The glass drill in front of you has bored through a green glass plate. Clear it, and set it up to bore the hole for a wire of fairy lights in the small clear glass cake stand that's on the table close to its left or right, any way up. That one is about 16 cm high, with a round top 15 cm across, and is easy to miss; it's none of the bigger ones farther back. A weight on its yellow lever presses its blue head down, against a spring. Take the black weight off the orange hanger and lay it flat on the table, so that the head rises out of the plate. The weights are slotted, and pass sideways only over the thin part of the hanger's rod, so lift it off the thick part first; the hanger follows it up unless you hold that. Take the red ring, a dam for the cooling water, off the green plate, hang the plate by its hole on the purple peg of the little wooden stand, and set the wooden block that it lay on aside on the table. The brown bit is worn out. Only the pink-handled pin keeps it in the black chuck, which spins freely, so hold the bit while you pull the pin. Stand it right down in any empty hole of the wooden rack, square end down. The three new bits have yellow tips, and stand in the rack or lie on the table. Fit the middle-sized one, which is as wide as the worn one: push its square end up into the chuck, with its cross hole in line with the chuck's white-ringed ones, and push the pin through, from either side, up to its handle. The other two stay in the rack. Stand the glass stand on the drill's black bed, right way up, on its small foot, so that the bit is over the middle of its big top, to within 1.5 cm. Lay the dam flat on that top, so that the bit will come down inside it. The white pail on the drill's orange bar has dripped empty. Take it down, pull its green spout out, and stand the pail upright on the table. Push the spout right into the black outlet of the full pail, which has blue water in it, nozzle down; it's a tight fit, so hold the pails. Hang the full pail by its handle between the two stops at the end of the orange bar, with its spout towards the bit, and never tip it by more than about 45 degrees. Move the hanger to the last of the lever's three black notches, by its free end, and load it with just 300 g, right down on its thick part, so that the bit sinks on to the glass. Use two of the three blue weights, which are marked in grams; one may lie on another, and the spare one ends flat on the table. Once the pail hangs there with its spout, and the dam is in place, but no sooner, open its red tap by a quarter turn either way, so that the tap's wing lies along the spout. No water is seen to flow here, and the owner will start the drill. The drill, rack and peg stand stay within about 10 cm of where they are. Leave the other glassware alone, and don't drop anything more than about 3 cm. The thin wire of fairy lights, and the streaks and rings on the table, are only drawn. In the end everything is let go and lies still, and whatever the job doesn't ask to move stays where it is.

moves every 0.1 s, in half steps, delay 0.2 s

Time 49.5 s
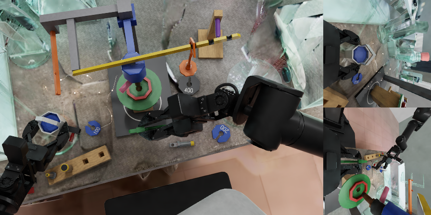C577 R486702287422562488484499599014e612665261 L421735301519553582597501477064e399655174

L525430498504494501490
L546428489504488503490
L575432478500486498490
L576430478502482498490e515508472
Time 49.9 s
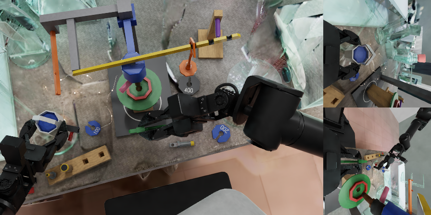C577 R486702287422562488484499599014e612665261 L423726300515554583598501482064e396650172

L580428478504480499490e525528472
L580428478504480499490
L582430479502482498490
L584430479503480496490
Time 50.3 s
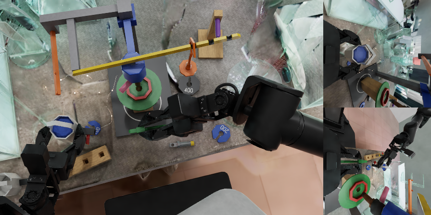C577 R486702287422562488484499599014e612665261 L437714294502554584600502497064e399651168

L578432482505482497490
L576436484505484497490
L556452489505488497490
L543464497505494495490
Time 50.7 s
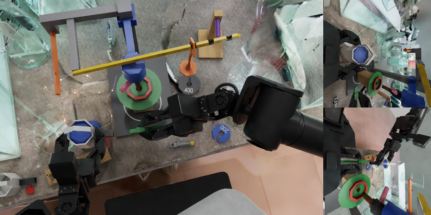C577 R486702287422562488484499599014e612665261 L450703289488554583599503512064e405661168

L518482499
L508488503
L502494502
L499494504
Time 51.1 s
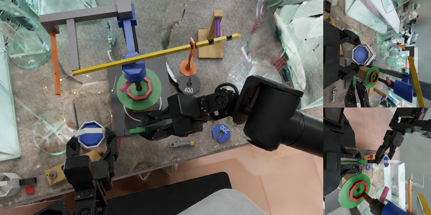C577 R486702287422562488484499599014e612665261 L457698287486553583599501516064e411668170

L499494504
L500494502
L500496502
hold
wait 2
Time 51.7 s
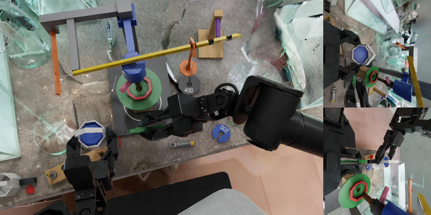C577 R486702287422562488484499599014e612665261 L457697287486553584599501516064e411669171

R492502499
R484502499
R484502499500498498490
R484502499
R482500497
R485502495
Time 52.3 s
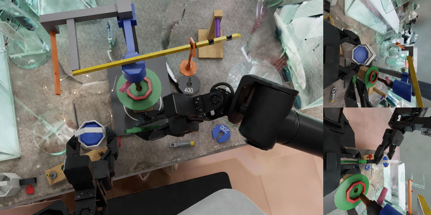C577 R484702287423562487483499599014e609666262 L457697287486553584599501516064e411669171

R484502497
R484500497
R486500498
R488502496
